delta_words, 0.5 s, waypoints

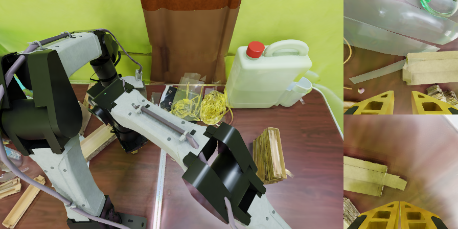R -158 518 191, -12 99 -6, 54 1 -84, 0. L -215 510 348, 3 99 -10, 31 -10 -95, 16. Camera 575, -6 87 50, 100 7 0

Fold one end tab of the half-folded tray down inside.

R left 8 down 29 near 6 cw 1 L left 2 down 13 tipaway 0 close 1
